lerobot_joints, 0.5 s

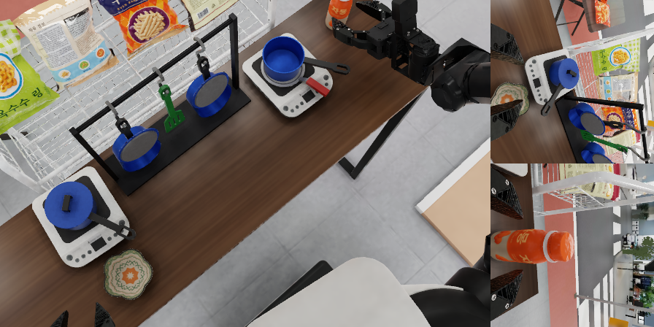R joints 119 -102 -64 -79 -100 -32 -3, 541 -589 87, 92 -11 -38, -12 -99 0, 70. L joints -9 119 -53 -149 81 -12 19, 368 242 205, 73 -37 -57, -45 -89 1, 50. Camera 174 47 1040, 24 -21 -95, -66 -75 0
{"right_j1.pos": 119.5, "right_j2.pos": -102.5, "right_j3.pos": -63.5, "right_j4.pos": -79.0, "right_j5.pos": -99.8, "right_j6.pos": -32.5, "right_j7.pos": -3.4, "right_grip.pos": 76, "left_j1.pos": -8.7, "left_j2.pos": 118.9, "left_j3.pos": -53.4, "left_j4.pos": -149.4, "left_j5.pos": 80.7, "left_j6.pos": -12.2, "left_j7.pos": 18.8, "left_grip.pos": 54}

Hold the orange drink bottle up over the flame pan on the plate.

{"right_j1.pos": 119.7, "right_j2.pos": -106.3, "right_j3.pos": -64.0, "right_j4.pos": -73.2, "right_j5.pos": -102.1, "right_j6.pos": -31.2, "right_j7.pos": -0.8, "right_grip.pos": 76, "left_j1.pos": -8.7, "left_j2.pos": 118.9, "left_j3.pos": -53.4, "left_j4.pos": -149.4, "left_j5.pos": 80.7, "left_j6.pos": -12.2, "left_j7.pos": 18.8, "left_grip.pos": 54}
